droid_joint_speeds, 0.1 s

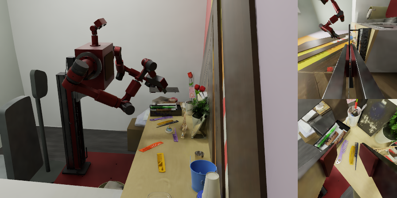R joints 146 -115 -106 -84 11 110 -9, 466 66 251, 39 43 -82, 72 -70 -2, 41. L joints -82 -43 97 -67 41 -95 28, 362 502 138, 14 -99 -1, -1 1 -100, 2. Camera 564 -1837 882, -10 93 -34, 99 10 0

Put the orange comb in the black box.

[-0.77, 0.73, 0.56, -0.28, 0.57, -0.21, -0.85, 0.56, 0.00, 0.00, 0.00, 0.00, 0.00, 0.00, 0.00, 1.00]
